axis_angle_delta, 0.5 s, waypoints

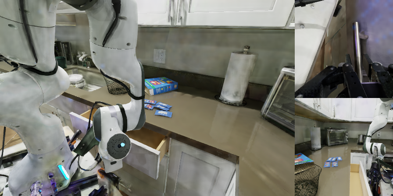R 199 20 -104, 17 73 -67, 84 25 49, 25. Camera -19 -499 430, 63 64 -44, 72 -70 2

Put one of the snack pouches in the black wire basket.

position: 4.9 -3.4 13.1; rotation: -0.41 0.29 0.86 36.2; gripper: 2.4
